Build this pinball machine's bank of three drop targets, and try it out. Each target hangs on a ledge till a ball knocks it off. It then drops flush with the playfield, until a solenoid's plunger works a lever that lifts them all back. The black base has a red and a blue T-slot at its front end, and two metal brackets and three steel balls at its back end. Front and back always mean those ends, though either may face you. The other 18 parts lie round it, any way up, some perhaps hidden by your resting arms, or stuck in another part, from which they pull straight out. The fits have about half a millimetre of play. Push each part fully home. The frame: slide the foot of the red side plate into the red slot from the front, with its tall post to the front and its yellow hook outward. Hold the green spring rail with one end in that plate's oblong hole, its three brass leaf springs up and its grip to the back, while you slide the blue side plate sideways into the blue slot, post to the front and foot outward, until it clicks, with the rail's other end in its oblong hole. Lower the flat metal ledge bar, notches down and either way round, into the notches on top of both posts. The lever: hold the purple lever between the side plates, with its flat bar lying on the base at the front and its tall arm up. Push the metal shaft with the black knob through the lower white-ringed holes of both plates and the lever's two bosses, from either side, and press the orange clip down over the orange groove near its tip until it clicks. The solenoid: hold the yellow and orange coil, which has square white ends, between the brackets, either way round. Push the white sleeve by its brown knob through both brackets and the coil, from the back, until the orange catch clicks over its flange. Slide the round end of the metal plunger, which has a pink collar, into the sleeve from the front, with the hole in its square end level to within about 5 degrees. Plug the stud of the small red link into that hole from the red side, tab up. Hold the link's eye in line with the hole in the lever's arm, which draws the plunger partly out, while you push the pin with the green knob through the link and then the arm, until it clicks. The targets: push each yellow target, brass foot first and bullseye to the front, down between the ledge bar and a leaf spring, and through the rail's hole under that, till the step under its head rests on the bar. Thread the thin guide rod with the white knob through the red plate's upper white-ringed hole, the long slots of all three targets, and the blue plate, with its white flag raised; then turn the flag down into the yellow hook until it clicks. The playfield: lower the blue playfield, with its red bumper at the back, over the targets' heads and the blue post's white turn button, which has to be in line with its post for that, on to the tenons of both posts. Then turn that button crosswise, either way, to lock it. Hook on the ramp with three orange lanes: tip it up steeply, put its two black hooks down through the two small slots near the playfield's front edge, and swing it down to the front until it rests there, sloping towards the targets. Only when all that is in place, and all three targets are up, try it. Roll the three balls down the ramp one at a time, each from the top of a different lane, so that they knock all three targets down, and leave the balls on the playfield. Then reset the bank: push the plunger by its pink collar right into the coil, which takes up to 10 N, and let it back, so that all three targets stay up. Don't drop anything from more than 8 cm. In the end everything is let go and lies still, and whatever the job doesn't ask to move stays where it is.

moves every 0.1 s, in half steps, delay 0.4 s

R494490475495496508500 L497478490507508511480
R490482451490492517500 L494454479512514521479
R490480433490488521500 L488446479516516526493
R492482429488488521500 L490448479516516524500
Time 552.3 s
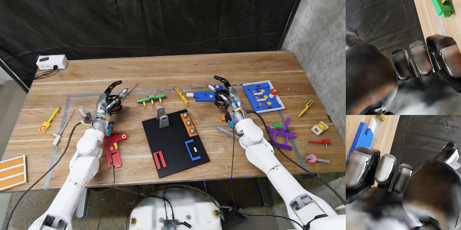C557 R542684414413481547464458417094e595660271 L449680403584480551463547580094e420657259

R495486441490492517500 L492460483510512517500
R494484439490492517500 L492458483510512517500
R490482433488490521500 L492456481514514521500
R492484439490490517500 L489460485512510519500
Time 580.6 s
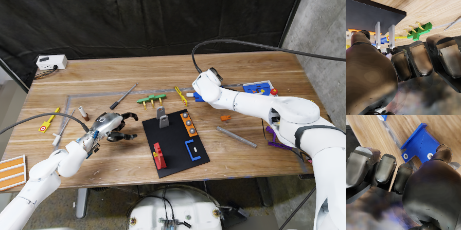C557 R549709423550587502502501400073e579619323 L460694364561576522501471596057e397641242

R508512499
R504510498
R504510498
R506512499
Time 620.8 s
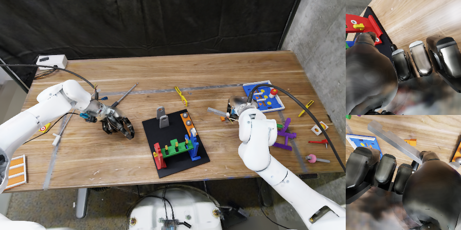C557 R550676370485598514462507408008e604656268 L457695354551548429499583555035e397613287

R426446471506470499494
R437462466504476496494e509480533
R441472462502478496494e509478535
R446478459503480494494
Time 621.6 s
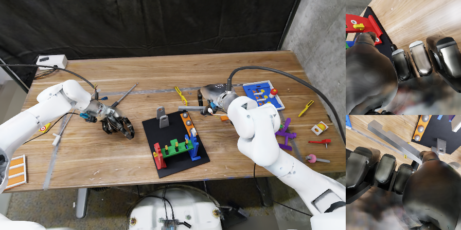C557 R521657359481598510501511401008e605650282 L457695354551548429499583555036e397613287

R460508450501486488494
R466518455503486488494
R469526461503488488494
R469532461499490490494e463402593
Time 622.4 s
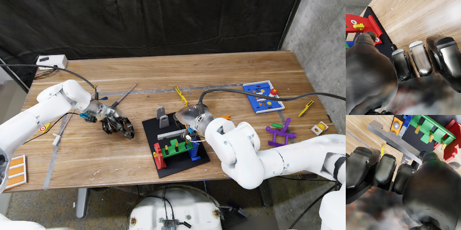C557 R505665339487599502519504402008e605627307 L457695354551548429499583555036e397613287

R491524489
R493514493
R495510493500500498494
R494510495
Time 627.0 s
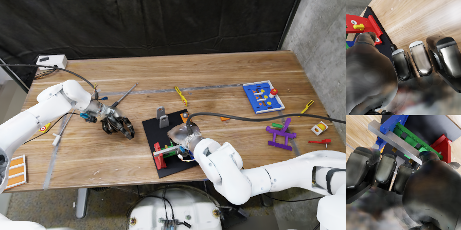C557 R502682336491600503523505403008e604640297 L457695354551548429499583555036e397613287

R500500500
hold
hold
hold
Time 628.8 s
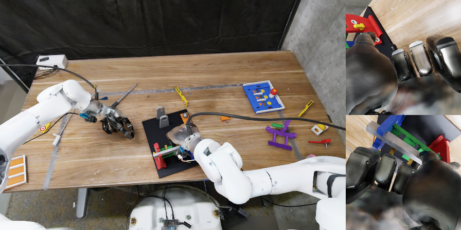C557 R501683335489599500523503403008e605641294 L457695354551548429499583555036e397613287

R502498498
hold
hold
hold
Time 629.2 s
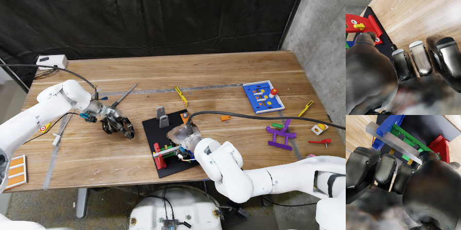C557 R501683335489599500523503403008e606641294 L457695354551548429499583555036e397613287

hold
R502502498498500502494
R500504500498500504494
R502506500498500504494
R502508498496500504494
R500500500500500500494
R500500500500500500494
hold
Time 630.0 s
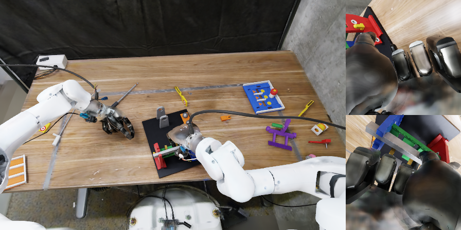C557 R501683335486599499523503403008e607641294 L457695354551548429499583555036e397613287

hold
hold
hold
R500504500
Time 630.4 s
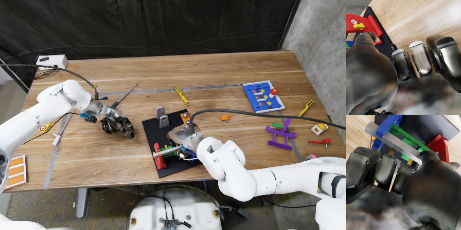C557 R501683335486599499523502403008e607641293 L457695354551548429499583555036e397613287

R500506500498500502494
R500508500496500504494
R500500500500500500494
R500500500500500500494
hold
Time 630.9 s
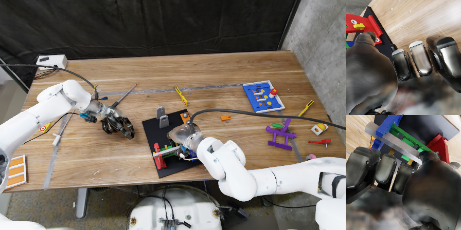C557 R501683335485599498523502403008e608641293 L457695354551548429499583555036e397613287

hold
hold
hold
R498502500500500500514
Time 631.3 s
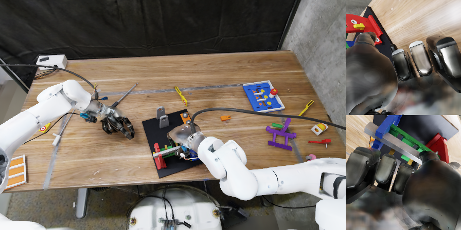C557 R501683335484599497523501403008e608640292 L457695354551548429499583555036e397613287

R498504500500500500508
R498504500500500500514
R500502498500500500511
R500502498500500500505
R498502496
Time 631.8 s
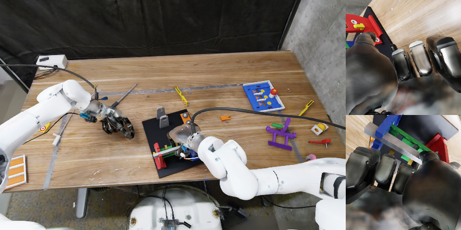C557 R501684336484599498523502403013e608640292 L457695354551548429499583555036e397613287

hold
hold
R508494501500500500514
R514486501500500500514
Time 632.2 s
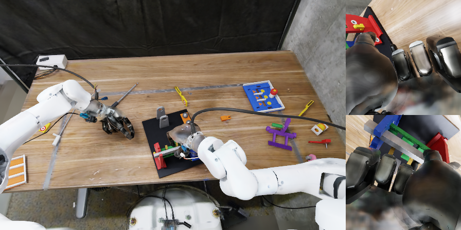C557 R501684336484599498523502403022e608640292 L457695354551548429499583555036e397613287

R514488503500500500507e511500487
R506494505e505504488
hold
hold
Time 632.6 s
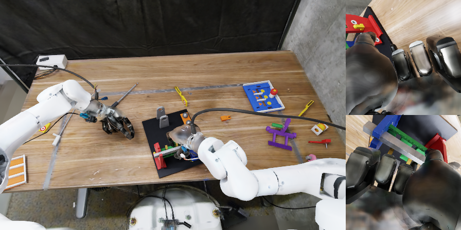C557 R502683335484599497523501403034e609640292 L457695354551548429499583555036e397613287

hold
hold
R506474501 L486502521509492509500
R508448501 L472504540518482518500
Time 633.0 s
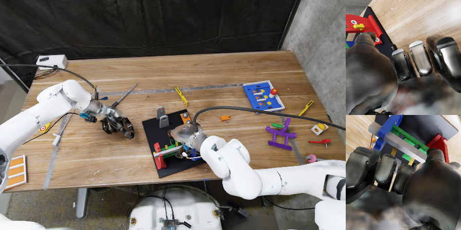C557 R503682335484599497523501403035e610640291 L457695354551548429499583555036e396612287

R515424511 L470500541518482518500
R522420518502502502500 L475498536517484516500
R525428516 L479500532515486513500
R540438524500506504500e532462499 L477500530515486513500
R554450525498508504500 L479500532515486513500
R566456530498510502500 L477500532515486513500
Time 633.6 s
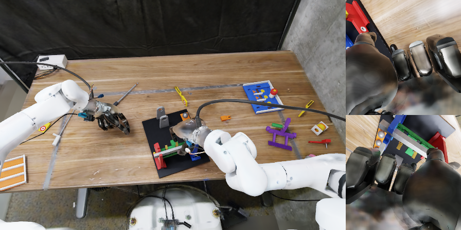C557 R506672335484599495523499403035e612635294 L452697362553562442482575564036e394610284

R542472520500506500500 L488498517507492507500
R546478522500508502500 L486500517507492509500
R556482519496508504500 L479502528513488513500
R575476531496510502500 L479502532515486513500
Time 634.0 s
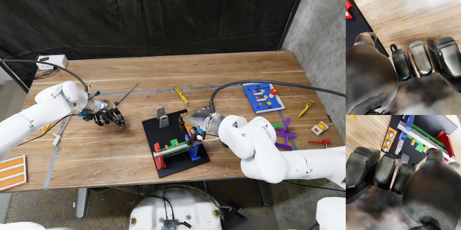C557 R514662338482598492520496402035e619627292 L447697369551573455468565569036e392609282

R552484523498508500500 L488502517507492507500
R554488525500510500500e521494452 L486502517507492509500
R560494520494508501500e522500436 L479502528513488513500
R576494525492510501500 L483502533515486513500
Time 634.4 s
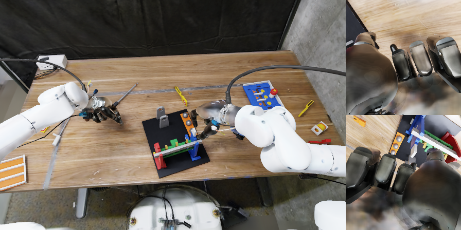C557 R524658342479597489516493402035e627620284 L443698374549580465457557570036e392609281

R551496517496508502500 L494502518509492507500
R551498517496508502500e504522458 L492502517507492507500
R561502518494508501500e500536456 L481502526511488511500
R572498527494512503500 L481502532515486513500
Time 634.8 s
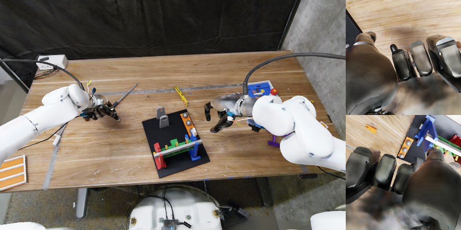C557 R537655347478597488510490401035e632618273 L439698379544587476447547571036e392610281

R545500516496508504500 L492502519509492509500
R547500516496508504500 L492504517507492509500
R559502517494508503500 L483502529513488511500
R572502527492510503500 L483504533515488513500
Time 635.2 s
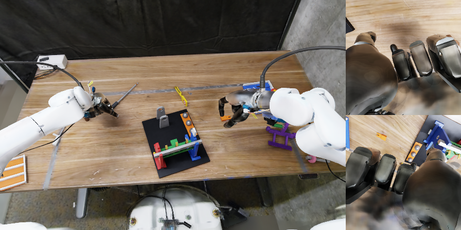C557 R547655350477596486506487401035e633620266 L435699384539591486438537569036e393612282

R547502516494506503500 L492504517507492509500
R547502518496508504500 L492504517507492507500
R558504519494508503500 L481502528513488511500
R570506525494510503500 L479506530513486513500
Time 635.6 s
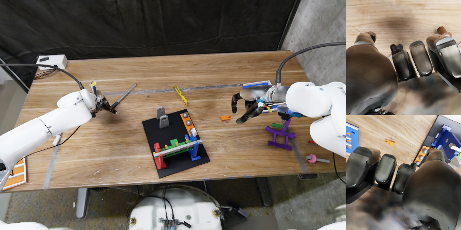C557 R558655354474595483501482402035e633623261 L432699389532595496430526567036e395615284

R545502516496508502500 L490506519507490509500
R545504516496508504500e507484493 L490506519509490509500
R556508519494508503500e509480493 L481504526513488511500
R576512525494510501500 L481510528513486511500
